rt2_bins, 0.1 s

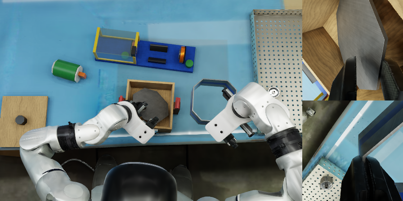R 245 -201 163, -5 2 -100, 69 72 -2, 3. L 264 30 66, 35 -35 -87, -63 59 -50, 20. Camera 81 -17 955, 24 2 -97, 10 -99 0

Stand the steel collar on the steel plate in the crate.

0 128 128 128 128 128 128 255 129 128 126 133 133 129 175
